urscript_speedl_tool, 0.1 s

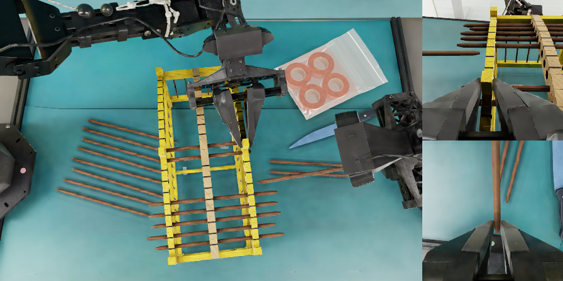R 260 512 124, -3 100 3, -16 -3 99, 5. L 50 504 156, 14 31 -94, -99 2 -15, 9. Camera 694, -1 96 29, 100 1 0

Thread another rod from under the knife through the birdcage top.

speedl(in_tool([0.030, 0.001, -0.005, 0.00, 0.00, 0.00]), a=5) # right
rq_move(255) # right
speedl(in_tool([0.000, 0.000, 0.000, 0.00, 0.00, 0.00]), a=5) # left
rq_move(255) # left
